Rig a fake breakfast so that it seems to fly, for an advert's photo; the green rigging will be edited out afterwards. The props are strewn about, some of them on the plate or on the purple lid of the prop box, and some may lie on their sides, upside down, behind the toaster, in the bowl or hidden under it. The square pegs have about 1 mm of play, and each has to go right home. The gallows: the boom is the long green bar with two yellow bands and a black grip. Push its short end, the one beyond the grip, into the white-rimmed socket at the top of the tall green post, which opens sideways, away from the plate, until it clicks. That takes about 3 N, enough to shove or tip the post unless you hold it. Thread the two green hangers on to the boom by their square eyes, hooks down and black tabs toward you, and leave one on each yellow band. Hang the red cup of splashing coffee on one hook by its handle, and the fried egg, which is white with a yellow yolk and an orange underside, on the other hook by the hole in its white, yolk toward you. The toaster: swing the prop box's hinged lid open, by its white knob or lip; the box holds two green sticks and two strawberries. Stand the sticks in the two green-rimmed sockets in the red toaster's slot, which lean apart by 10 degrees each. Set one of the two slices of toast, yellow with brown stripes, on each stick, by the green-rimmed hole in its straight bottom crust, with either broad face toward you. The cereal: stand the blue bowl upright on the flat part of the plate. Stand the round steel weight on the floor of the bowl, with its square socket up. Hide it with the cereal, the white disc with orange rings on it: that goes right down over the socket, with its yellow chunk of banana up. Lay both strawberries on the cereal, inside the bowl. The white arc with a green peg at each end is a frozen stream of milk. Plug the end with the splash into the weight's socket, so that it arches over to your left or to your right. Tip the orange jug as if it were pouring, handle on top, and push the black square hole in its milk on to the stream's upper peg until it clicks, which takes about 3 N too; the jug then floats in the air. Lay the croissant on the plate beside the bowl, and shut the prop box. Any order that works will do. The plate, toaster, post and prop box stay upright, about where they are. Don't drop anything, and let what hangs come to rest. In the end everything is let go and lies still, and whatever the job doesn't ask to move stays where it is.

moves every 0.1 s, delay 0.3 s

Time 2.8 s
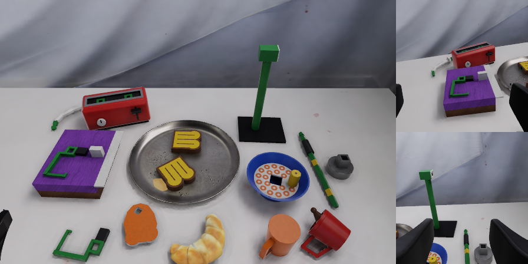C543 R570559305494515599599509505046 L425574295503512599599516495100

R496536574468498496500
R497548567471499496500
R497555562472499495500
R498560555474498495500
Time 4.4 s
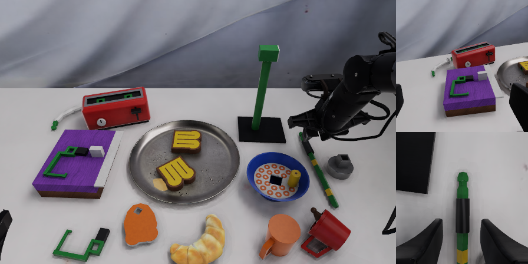C543 R566611364499594535600500505035 L425574295503512599599516495100

hold
hold
hold
R500510502
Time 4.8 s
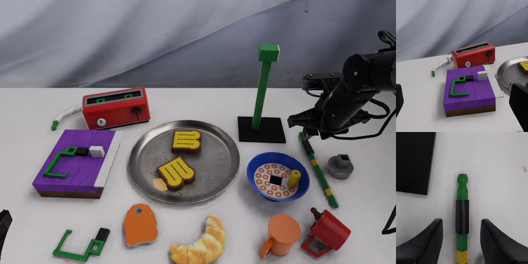C543 R566611365499594535600499505035 L425574295503512599599516495100

R501517504501499499500
R500520506
R500517506
R500515504
R500513503
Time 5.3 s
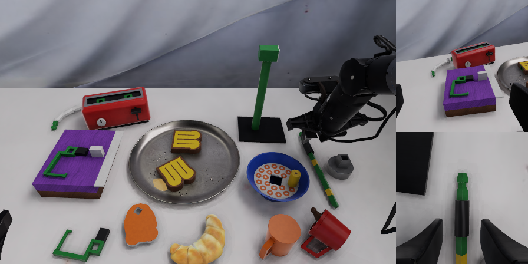C543 R567615366500594535600498506035 L425574295503512599599516495100

R501512502
R501511502
R501510502
R502510502
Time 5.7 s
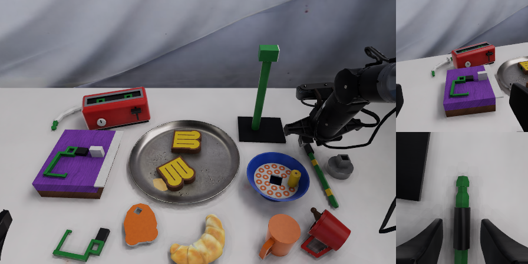C543 R567619367500594535600498506035 L425574295503512599599516495100

R502509502
R501506501
R501503501
R501502500
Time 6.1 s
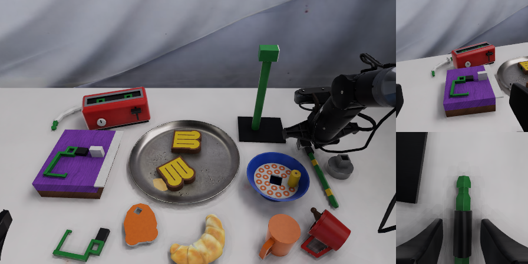C543 R566622367500594535600498506035 L425574295503512599599516495100

R502501500
R502501500
R501502500
hold
hold
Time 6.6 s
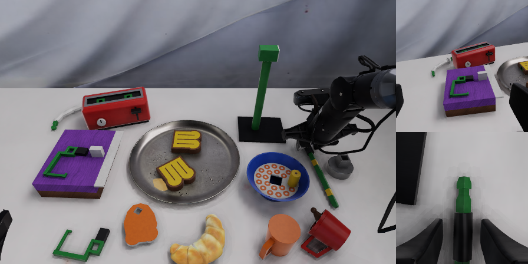C543 R566622368500594535600498506035 L425574295503512599599516495100

hold
hold
hold
R500500500500500500464 L501484505501500500460
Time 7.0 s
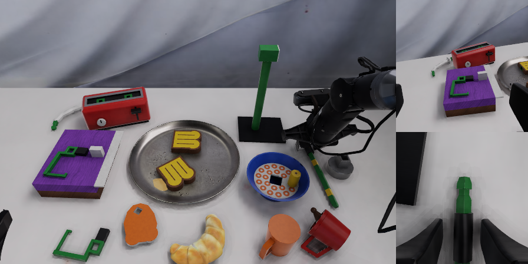C543 R566623368500593536600498506035 L425574295503512599599516495100

R500500499500500500464 L501467509502501500460
R500500499500500500480 L505442521505502499464
R500500500500500500484 L508424530508504499483
R500485500500500500484 L514420542509505498494
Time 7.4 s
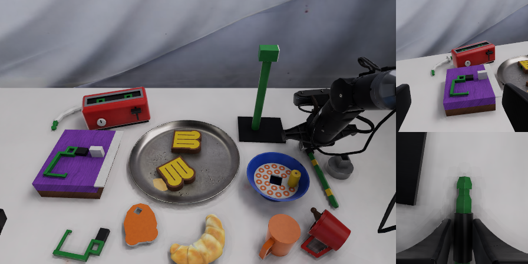C543 R566623368500593536600498506016 L425572296503513599599516495067

R499470501500500500484 L518422549509506498500
R499458500 L524430555509508498500
R499449502 L528435558510508498500
R498444504504491499490 L534445562509510497500
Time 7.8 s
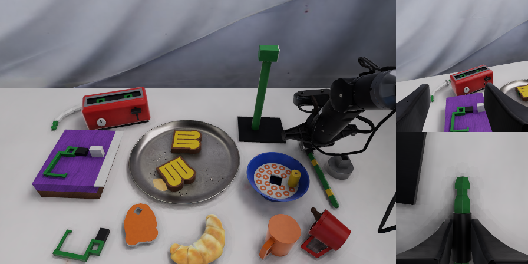C543 R566622367500594535600498506016 L428551306508508599598516491050

R496442504506482497490 L538453565508511497500
R491441507509469494490 L545464567508512496500
R489441509513461492490 L550472567507513496500
R489441510516456489490 L555482566507513497500
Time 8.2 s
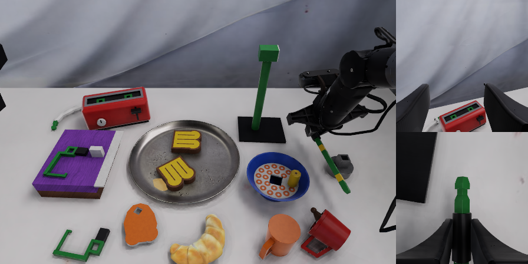C543 R566606368499593537599495515016 L439530329518499598597515482050

R490440510518455487490 L558489564506514496500
R489440510520456485490 L562498559506515496500
R489441510522457483490 L565505556505516495500
R489446512523460482490 L567515550505516495500
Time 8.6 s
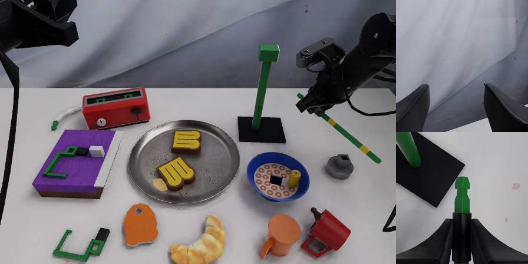C543 R563592371490588546584483551016 L453526350530495595595514471050

R490451514524462482490 L568521546504516495500
R492463517521469485490 L568529538503517495500
R495472519519476487490 L568534533503517495500
R496479523518480488490 L567541525502518495500
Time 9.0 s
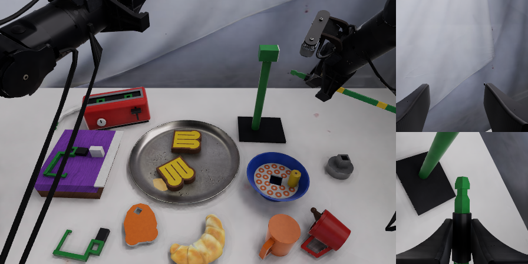C543 R558575376478579558540453579016 L477532371547490588588512454050

R497486526517482488490 L566545520502518494500
R499491519512488492490 L564550512501518494500
R500492511507494497490 L562553506500518494500
R501491506504499501490 L559556499499518494500
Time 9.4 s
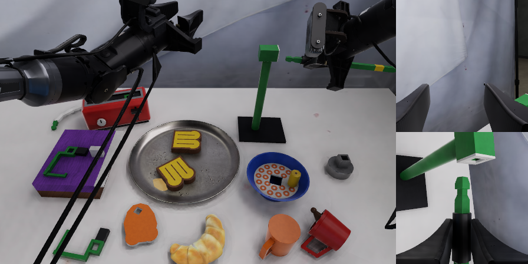C543 R556570382472571565509434575016 L500548382563488577578508438050

R501490504503500502490 L557558494499518494500
R501491504503501502490 L546550490499516495500
R501491503 L537542488499514496500
R501492503 L521520491500508496500
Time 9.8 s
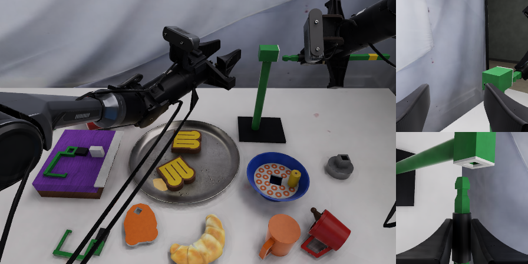C543 R556570384471569566502431572016 L519570384575487564565503424050

R501494501 L510503495501504497500
R500496501 L504493498502502497500
L502489499502501497500
L501492499501501497500
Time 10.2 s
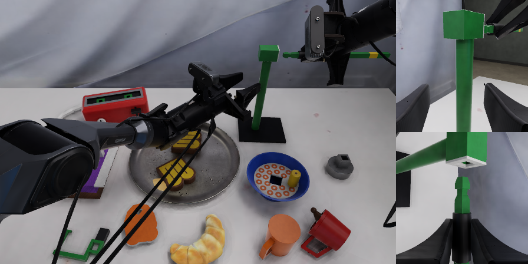C543 R556569385470567568503430571016 L528583381582487556557500418050

L501494499
L501495499
L500497499
hold
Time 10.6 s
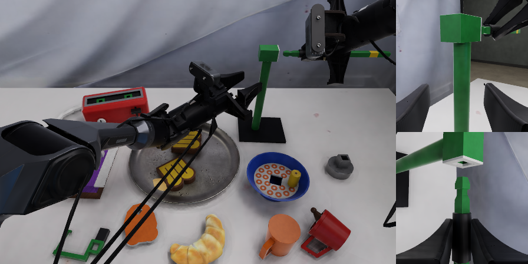C543 R556568385470567568504430571016 L529582381582485556556500417050

hold
hold
hold
L509504504
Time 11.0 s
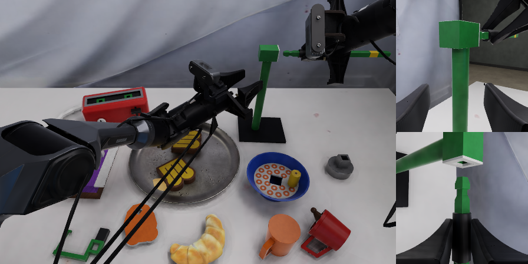C543 R556568385470567568504430571016 L529581381582484555556500417050

L515507507
L518509509499501501500
L515511509
L511511509
L509511508
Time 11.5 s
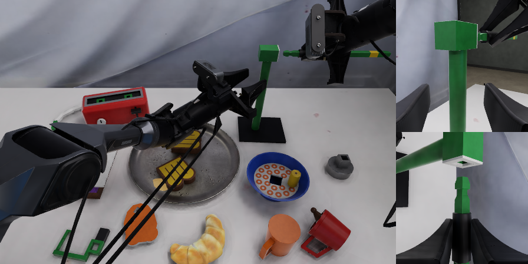C543 R556568385470567568504430571016 L532581382582482554555500416050

L509510507
L508509506
L508508506
L507508506
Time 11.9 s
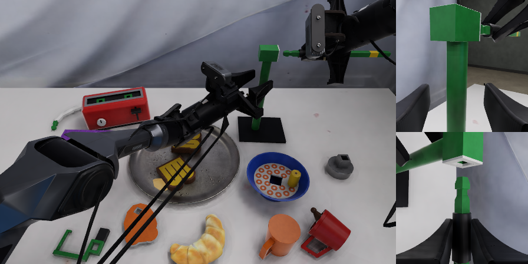C543 R556568385470567568504430571016 L536583384582482554555499416050

L506508505
L504507504
L502506503
L501505502
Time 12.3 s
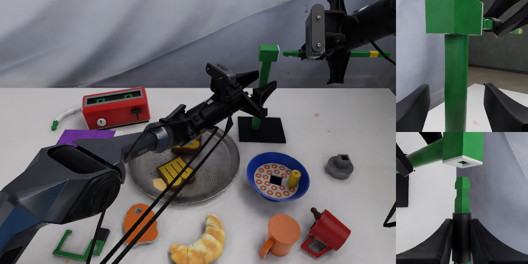C543 R556568385470567568504430571016 L538584386582482554554499416050

L500504502
L500504502
L500503502
L500502501
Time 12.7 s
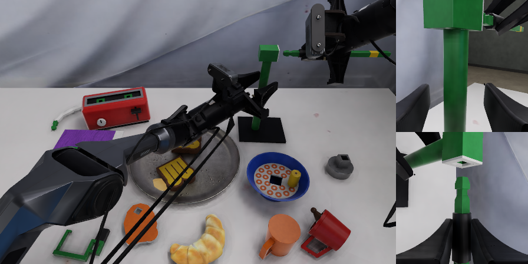C543 R556568385470567568504430571016 L539585386583483554554499416050

hold
hold
hold
R497500499 L500501500500500500460
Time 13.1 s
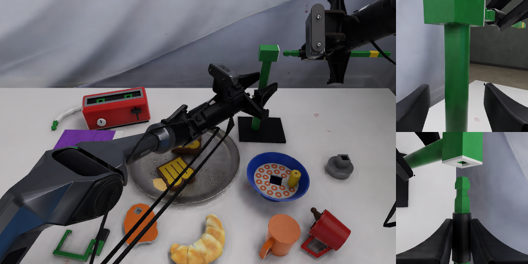C543 R556568385470567568504430571016 L539586386582484554555500416050

R494501499 L500501500500500500460
R493501499 L500500500500500500466
R492503498 L500500500500500500482
R495504498 L500500500500500500482
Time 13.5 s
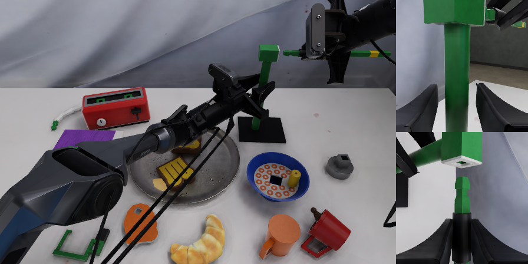C543 R556568385470567568505429571016 L539586386582484554555500416027

R498505498 L500500500500500500482
R500505498
R500505498
R500506498
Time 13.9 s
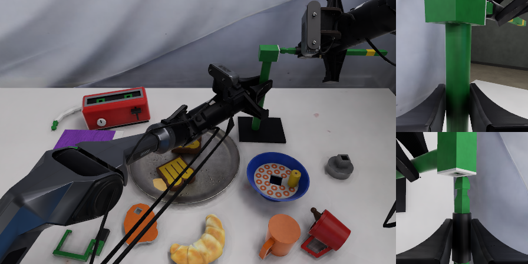C543 R554567385470566569505429570016 L539586386582484554555500417020

R500505498
R500503499
hold
hold
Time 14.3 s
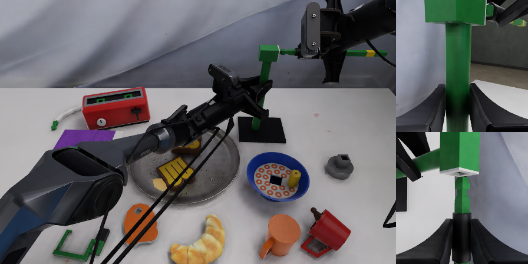C543 R554568385470567569505429571016 L539586386582484554555500417020

hold
R498500500
R497500501
R496500501
R496500501
R496499501
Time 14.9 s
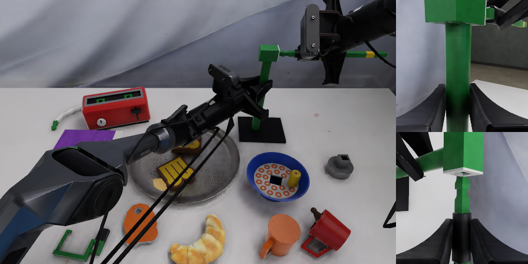C543 R554568385471567568504430571016 L539586386582484554555500417020

R497499502
R495499502
R493499502
R490499502
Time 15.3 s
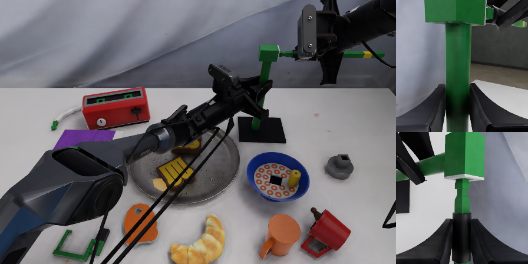C543 R553568384471567568504430571016 L539586386582484554555500417020

R489500502
R489500502
R489500501
R491500501
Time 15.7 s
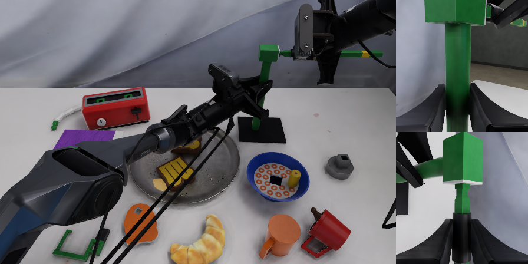C543 R552568385472567569504429571016 L539586386582484554555500417020

R493500501
R494500501
R494500501
R494500501
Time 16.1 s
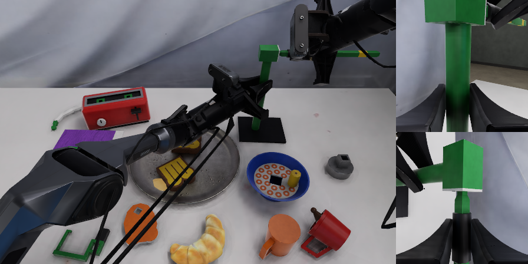C543 R550568385472567569504429571016 L539586386582484554555500417020

R495500501
R496500501
hold
hold
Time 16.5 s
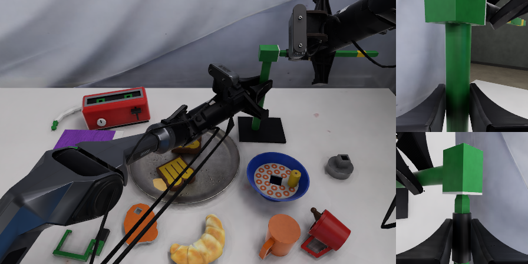C543 R549568385471567569504429570016 L539586386582484554555500417020

hold
hold
R491500499500499501490 L503500497
R481500499 L506500495500501500490
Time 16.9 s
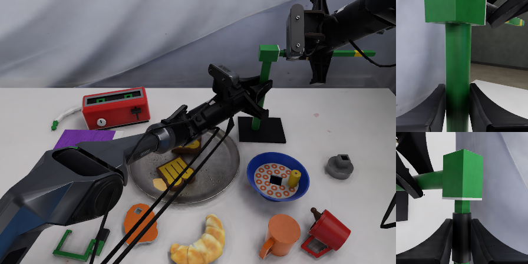C543 R548568385471567568504429571016 L539586386582484554555500417020

R476500498500497501490 L509501492
R472500497500496501490 L512501489500502500490
R472500495500495501490 L515501487500503500490
R474499494500495501490 L517501485500504500490
R474500494500495501490 L517501485500504500490
R475500494500495501490 L517501485501503500490
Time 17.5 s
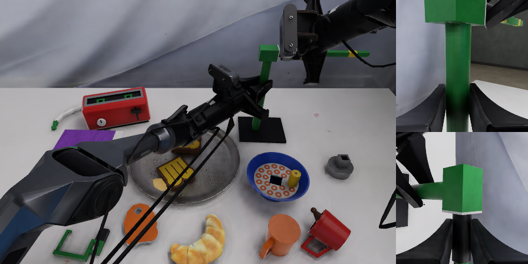C543 R545568385471567568504429571016 L539586386582484555555500417020

R475500494500495501490 L517501485501503500490
R475500494500495501490 L517501485501504500490
R481500495499496501490 L512501488500503500490
R486500496499497500490 L509500491
R490500497499498500490 L507501493500502500490
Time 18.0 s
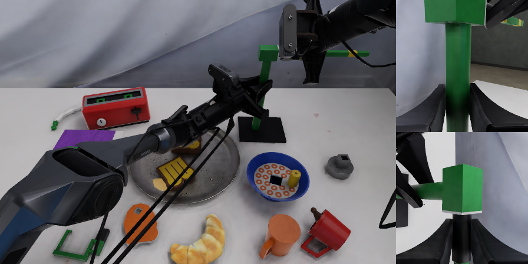C543 R545568385471567569504429571016 L539586386582484555555499417020

R492500498 L505500495
R493500498 L505500495500501500490
R496500498500499500490 L503500497
R498500499 L501500498
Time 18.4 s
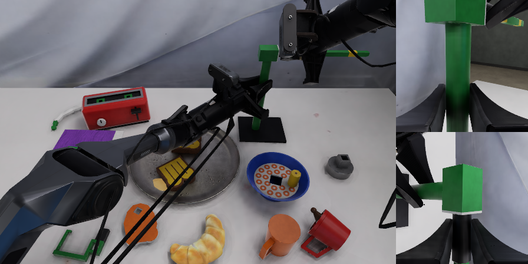C543 R545568385471567568504430571016 L539586386582484555555499417020

R501501499500500500490 L499500500500500500490
R504501500 L498500501
R503500500 L498500501
R502501499 L498500501
R501501499
hold
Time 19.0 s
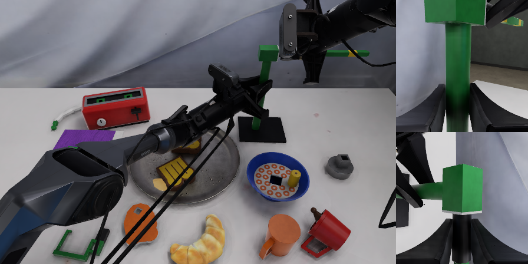C543 R545568385471567568504430571016 L539586386582484555555500417020

hold
hold
hold
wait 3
R501500500500501500540 L500500500500500500540
